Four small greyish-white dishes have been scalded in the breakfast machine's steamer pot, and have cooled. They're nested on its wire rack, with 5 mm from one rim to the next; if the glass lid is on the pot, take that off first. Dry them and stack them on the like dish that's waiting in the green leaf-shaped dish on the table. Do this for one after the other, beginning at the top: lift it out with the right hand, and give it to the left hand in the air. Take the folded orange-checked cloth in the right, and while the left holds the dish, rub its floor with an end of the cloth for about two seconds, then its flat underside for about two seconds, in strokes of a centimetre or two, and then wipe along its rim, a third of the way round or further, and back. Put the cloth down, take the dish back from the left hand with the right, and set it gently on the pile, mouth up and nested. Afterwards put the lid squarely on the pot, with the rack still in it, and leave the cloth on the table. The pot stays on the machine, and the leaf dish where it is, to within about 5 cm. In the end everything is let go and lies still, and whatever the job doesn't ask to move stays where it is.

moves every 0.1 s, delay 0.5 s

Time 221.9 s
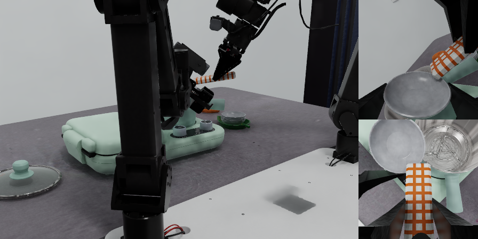C516 R522544490450587505510501599033 L503545487511502599581558490078

R487493498
R487493496
R489495493
R491497493
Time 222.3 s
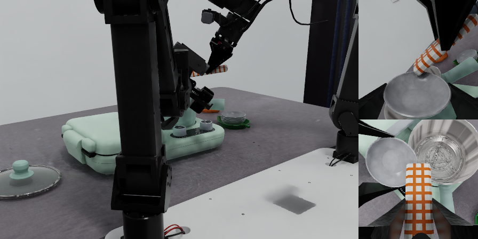C516 R517540493450587505510500599033 L503545487512502599581558490078

R494499494
R496501495
R499502496
R500503498
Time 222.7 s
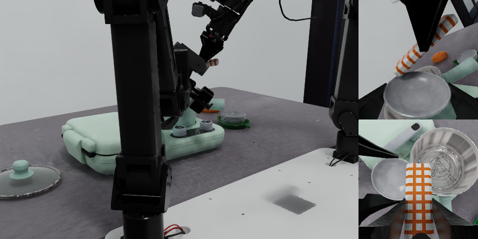C516 R512537493450586505510500600033 L503545487512502599581558489078

R502504501
R504505503
R507507505
R510509507
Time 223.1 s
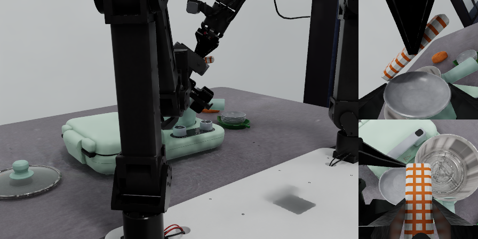C516 R509535491450586505510500600033 L503545487512501599581558489078

R514511507
R515512506
R516513504
R516514502
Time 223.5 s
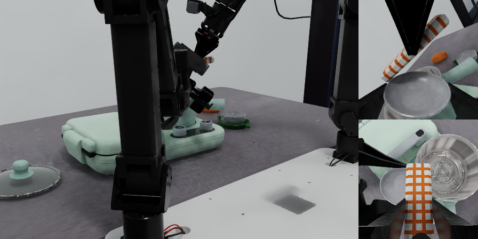C516 R509535490450586504510501600033 L503545487512502599581558489078

R516514499
R516514497
R514513494
R513512492
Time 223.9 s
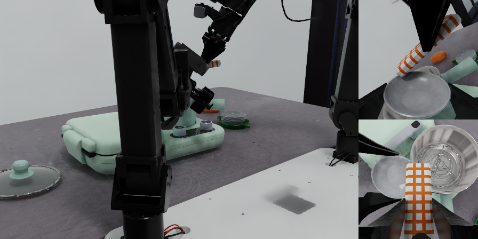C516 R514538493450586505510501599033 L503545487512502599581558489078

R510511491
R508509490
R506507492
R504506494
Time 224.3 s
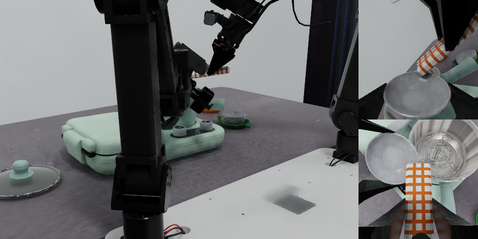C516 R520542492450586505510500599033 L503545487512502599581558489078

R503504497
R502504498
R504496498
R507487498
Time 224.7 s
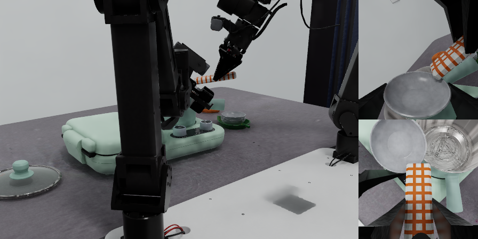C516 R523545489450586505510500600033 L503545487512501599581558489078

R507489499
R505497500 L499503500
R503502500 L499503500
R502502500 L499502500
